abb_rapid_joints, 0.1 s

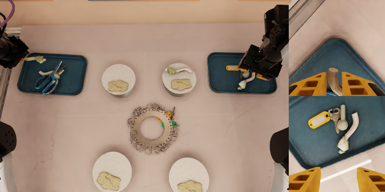R joints -4 140 141 -83 1 24, 500 -345 112, 14 -3 -99, -47 -88 -3, 40. L joints 12 152 153 -67 1 -33, 581 431 85, 39 8 -92, 66 -72 22, 13. Camera 149 -6 773, 37 1 -93, 0 -100 -1
T_ROB_R: MoveAbsJ [-3.9,140.3,141.2,-82.6,1.1,23.7], vmax, fine, tool0;
T_ROB_R: g_MoveTo 40.2;
T_ROB_L: MoveAbsJ [12.3,152.3,153.5,-67.2,0.7,-32.8], vmax, fine, tool0;
T_ROB_L: g_MoveTo 13.1;

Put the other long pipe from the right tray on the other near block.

T_ROB_R: MoveAbsJ [-3.9,140.3,140.6,-81.8,1.0,23.4], vmax, fine, tool0;
T_ROB_R: g_MoveTo 41.3;
T_ROB_L: MoveAbsJ [12.2,152.3,152.7,-66.8,0.6,-32.7], vmax, fine, tool0;
T_ROB_L: g_MoveTo 0.0;
